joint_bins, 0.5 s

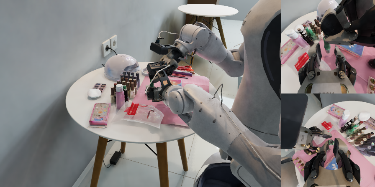R joints -69 -70 55 -119 -55 -3 74, 422 26 124, 49 62 -61, 79 -62 0, 13. L joints 94 -65 -61 -115 67 -11 -28, 420 34 82, 66 -67 -34, -71 -70 0, 42. Camera 183 820 554, 30 -81 -51, -94 -35 1

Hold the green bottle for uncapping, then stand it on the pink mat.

128 128 128 128 128 128 128 0 129 128 128 128 129 129 129 0
